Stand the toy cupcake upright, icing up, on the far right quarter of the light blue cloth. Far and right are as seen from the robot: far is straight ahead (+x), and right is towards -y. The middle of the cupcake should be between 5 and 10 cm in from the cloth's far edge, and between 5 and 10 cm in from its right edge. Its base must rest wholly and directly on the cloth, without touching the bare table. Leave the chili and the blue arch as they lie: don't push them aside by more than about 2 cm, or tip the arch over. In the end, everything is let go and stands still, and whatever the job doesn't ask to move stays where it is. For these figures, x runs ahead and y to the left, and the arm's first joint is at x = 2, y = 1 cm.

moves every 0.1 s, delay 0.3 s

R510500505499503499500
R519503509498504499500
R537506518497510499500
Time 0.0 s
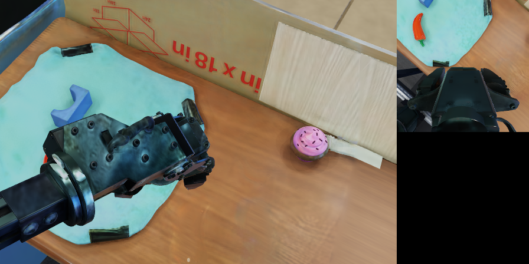C557 R490617314491593535402497480056

R550512524494514501500
R557516528494515501500
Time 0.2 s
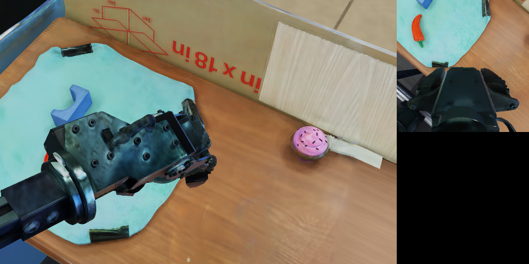C557 R491616316492593536402498482056

R558520528493515501500
R558523528493516502500
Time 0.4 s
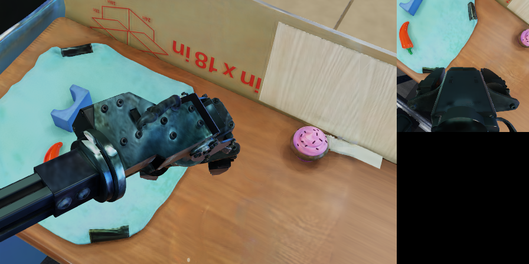C557 R501616322497594535400500493056

R557526528493516502500
R551531526493514502500
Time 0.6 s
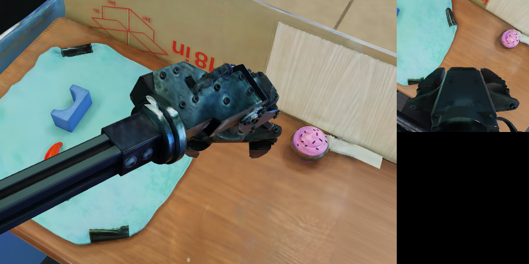C557 R510618327500594533400500501056

R544536524493513502500
R524542516494507502500
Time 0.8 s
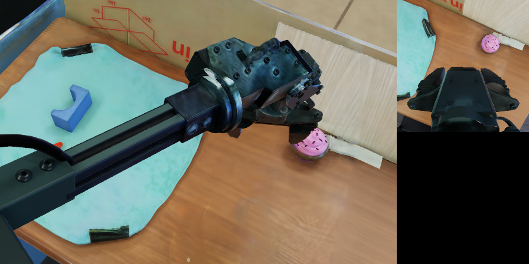C557 R525621335506595530401501517056

R508546510495502502500
R500534505497500502500
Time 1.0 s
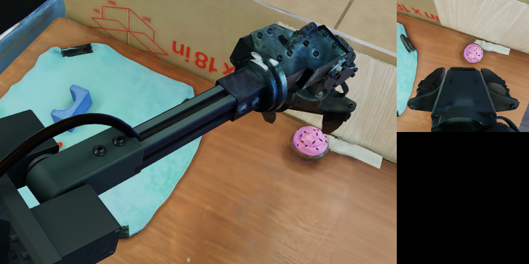C557 R534625340509596527404502527056

R498523504498499502500
R498513502
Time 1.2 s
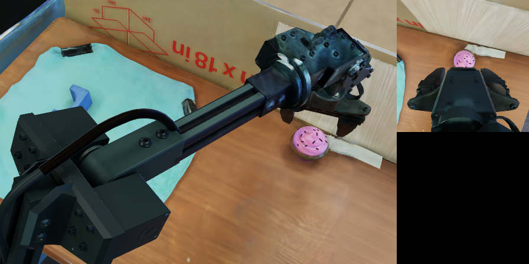C557 R537631342509596525404501529056

R497509500
R498507499
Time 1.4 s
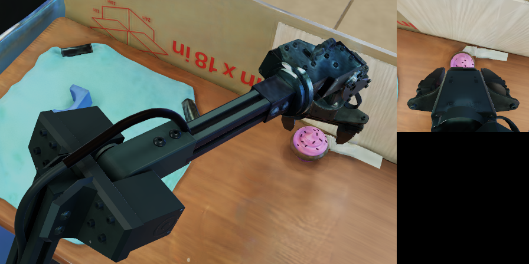C557 R538635343509596525405501530056

R498507500
R498506500
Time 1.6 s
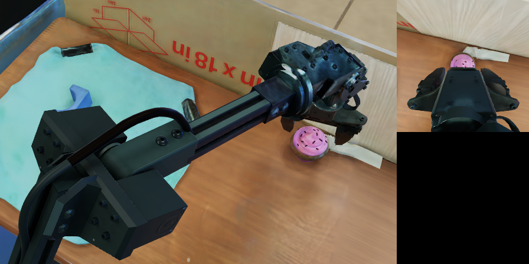C557 R538636343509597525405501530056

R498506500
R498505500
R499503499
hold
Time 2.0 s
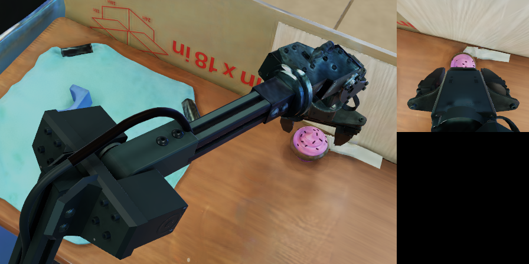C557 R537637343509597524404501530056

hold
hold
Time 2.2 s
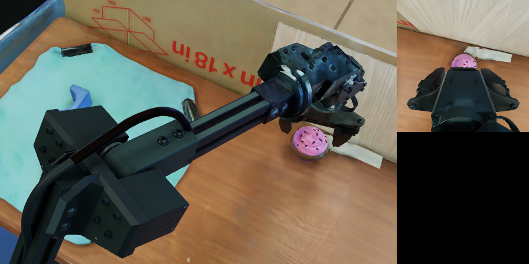C557 R537637343508597524404501529056

R501510499499500501500
R500518497
R500517498
R500513500
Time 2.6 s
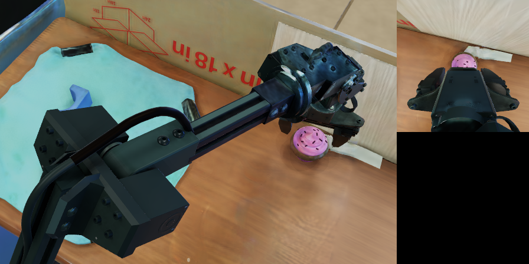C557 R537638343508597524404500529056

R501511502500499501500
R500510502
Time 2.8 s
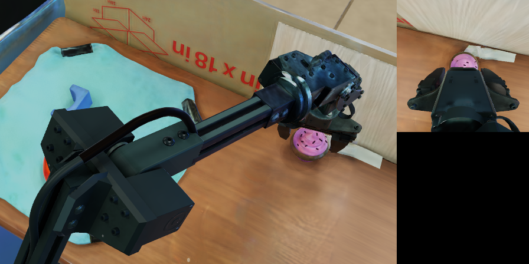C557 R537642343507597522405500530056

R500508502
R501506503
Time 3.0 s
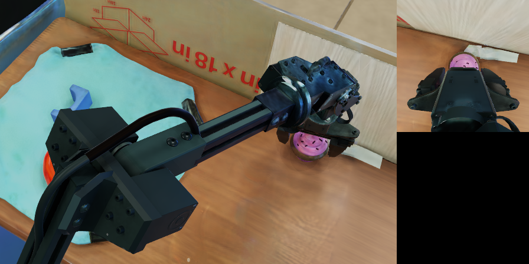C557 R537644343507597522405500530056

R501503503
R502503503
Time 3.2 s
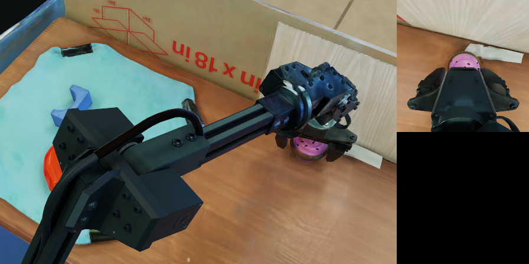C557 R537646343506597521404499529056

R504503505501499498500
R504504504
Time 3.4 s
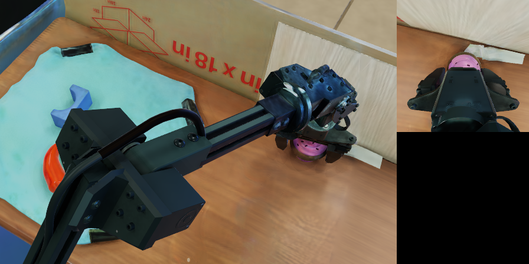C557 R537647343506598521404499529056

R502501503501500499494
R502499503501500499494
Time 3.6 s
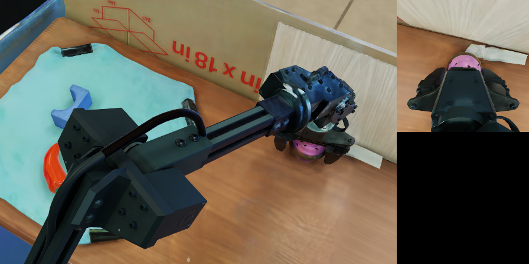C557 R537649343505598521404499529056

R502497502501500499488
R502497502501500499490
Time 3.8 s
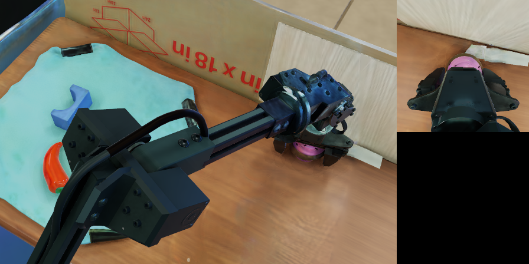C557 R537650344505598521404499529055

R502497502501500499491
R502497502501500499494
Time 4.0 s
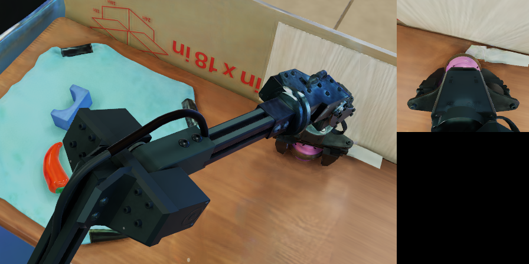C557 R537650344505598521404499529051

R502498501501499499494
R501499501501500499504
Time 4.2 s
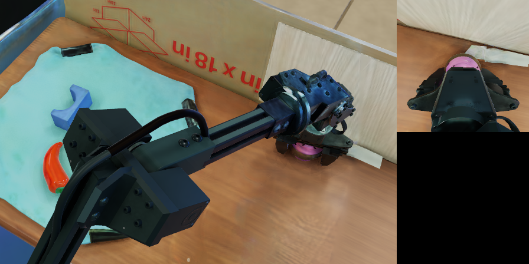C557 R537650344505598521404499529051

hold
hold
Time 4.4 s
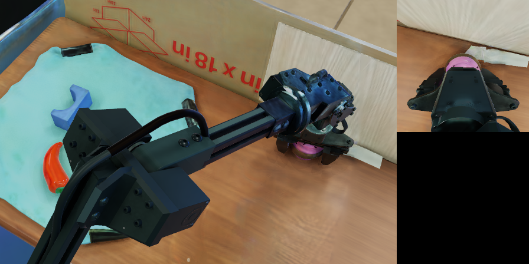C557 R537650344506598521404499529051

hold
R495495497498500501500
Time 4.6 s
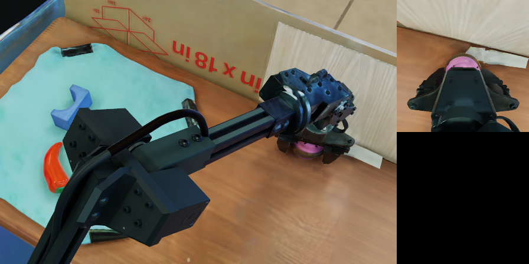C557 R537650344507597522404500529051

R490490495497500502500
R477485502
R466479508500500499500
R454480512
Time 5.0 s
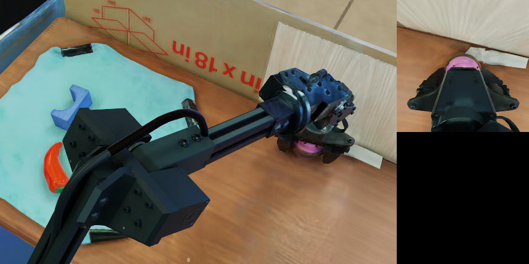C557 R537649344506597522404500529051

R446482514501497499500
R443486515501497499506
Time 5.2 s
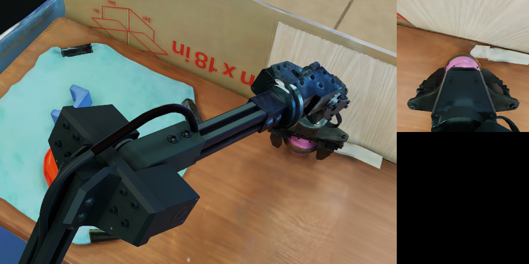C557 R531646345505598521405499530049

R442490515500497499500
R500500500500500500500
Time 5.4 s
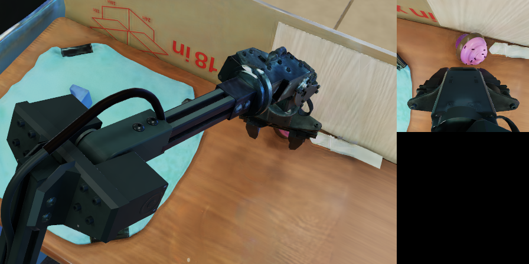C557 R523643346505598521405499530045

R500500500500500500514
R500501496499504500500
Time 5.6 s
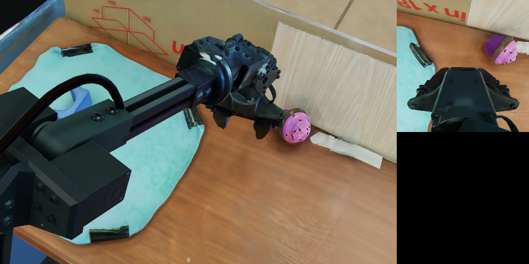C557 R513641349505598521404499529043

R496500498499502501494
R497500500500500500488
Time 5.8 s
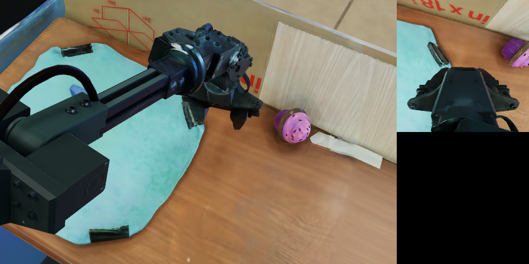C557 R510640350506597522404500526044

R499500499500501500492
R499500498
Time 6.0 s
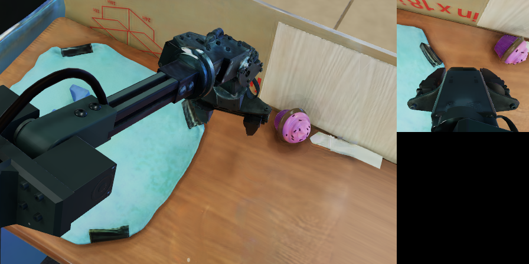C557 R511641350506597522404499529052

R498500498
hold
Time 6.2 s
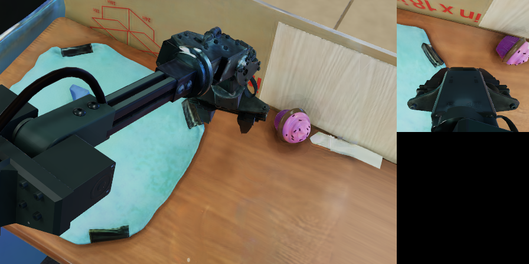C557 R511641350506597522404499529043

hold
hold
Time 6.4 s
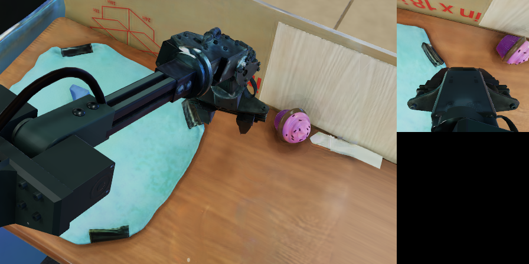C557 R510641350506598521404499529042

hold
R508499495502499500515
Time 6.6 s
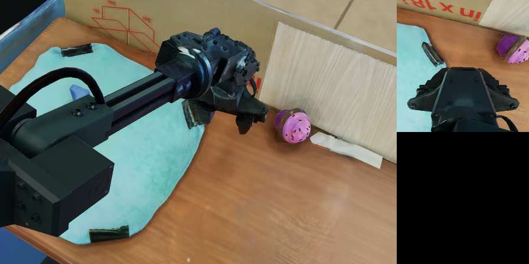C557 R510641350506598521404499529042

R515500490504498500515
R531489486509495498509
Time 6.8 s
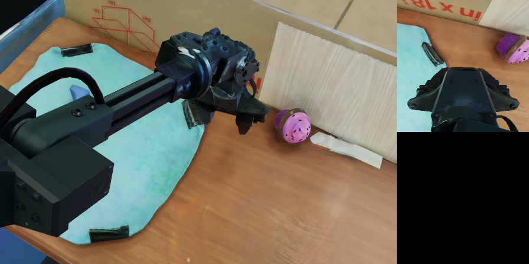C557 R510641350506598521404499529042

R546479483514494496500
R551481478514495496500
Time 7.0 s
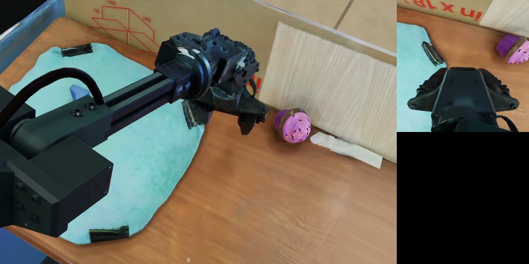C557 R511641349506597522404500527051

R549486477512495497500
R537499486509497498500
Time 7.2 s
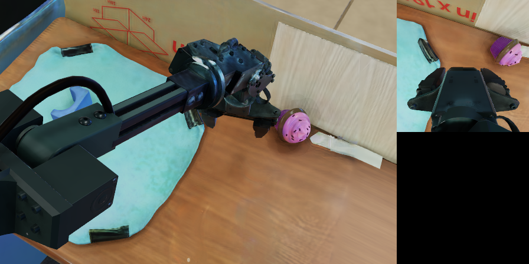C557 R515639347504596529402498520056

R527509496507499498500
R513516501
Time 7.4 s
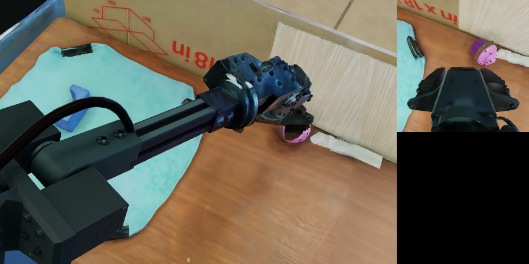C557 R526634343506591541401501512056

R505513503
R502505503
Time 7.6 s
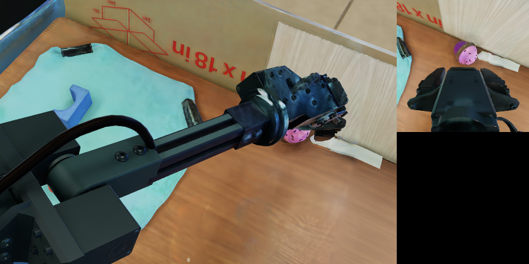C557 R531634342506589544401501512056

R502502502
R502501502
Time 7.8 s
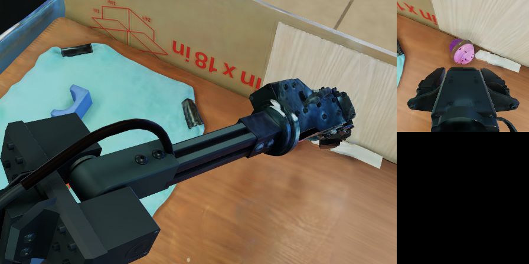C557 R532637342506589545401500512056

R502501502
R502501502
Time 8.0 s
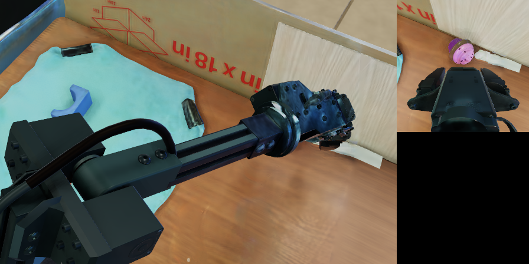C557 R532638342506589545401500512056

R502501502
hold
hold
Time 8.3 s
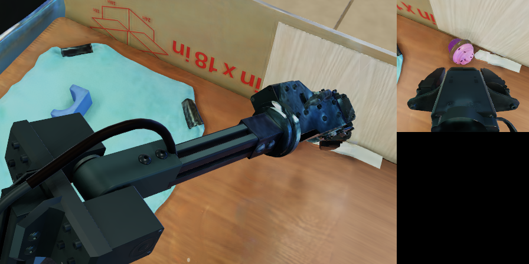C557 R532638342506589545401500512056

hold
hold
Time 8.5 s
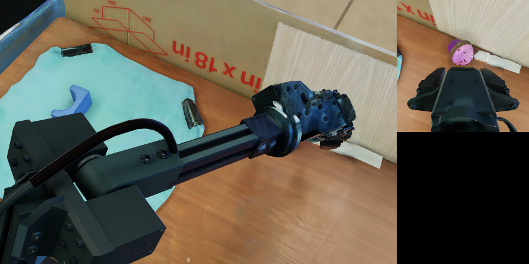C557 R533638342506589545401500512056

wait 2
R499507506
R499513511
R498520514
R497522515
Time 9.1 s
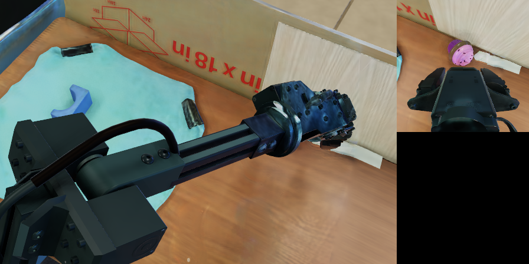C557 R533638343507589546401501512056

R494519509
R492516503499499502500
